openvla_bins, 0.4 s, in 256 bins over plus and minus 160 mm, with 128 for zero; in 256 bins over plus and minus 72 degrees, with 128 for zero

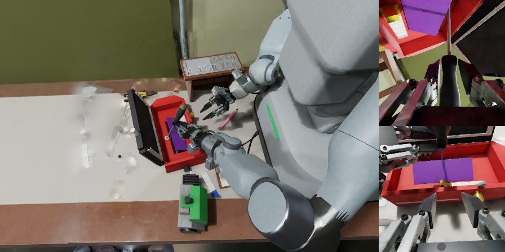R 60 -48 946, -73 52 45, -25 -81 53, 40. L -53 -12 917, -62 -37 69, -78 21 -59, 27. Camera 911, -1 -54 -84

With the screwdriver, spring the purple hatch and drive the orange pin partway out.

128 128 128 128 128 128 101 125 121 115 130 134 124 0
